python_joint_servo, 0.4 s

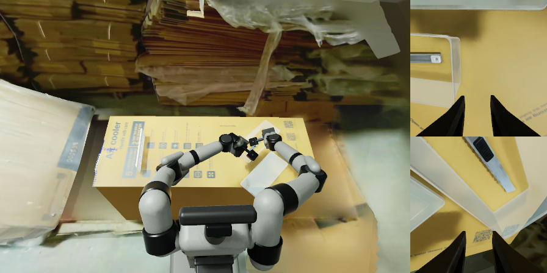R joints -50 47 -64 -74 -28 19 -43, 559 -351 105, 39 -23 -89, 91 20 35, 26. L joints -44 -5 -62 -72 -40 16 -73, 467 -171 122, 6 -20 -98, -72 67 -18, 26. Camera -155 47 1221, 55 -3 -83, -2 -100 2
right.servo_j([-0.879, 0.827, -1.126, -1.286, -0.480, 0.331, -0.746])
right.gripper.move(0.026)
left.servo_j([-0.766, -0.090, -1.090, -1.248, -0.703, 0.274, -1.271])
left.gripper.move(0.026)

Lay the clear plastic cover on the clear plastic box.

right.servo_j([-0.780, 0.814, -0.991, -1.370, -0.197, 0.692, -0.648])
right.gripper.move(0.027)
left.servo_j([-0.833, 0.114, -1.152, -1.571, -0.631, 0.485, -1.352])
left.gripper.move(0.027)
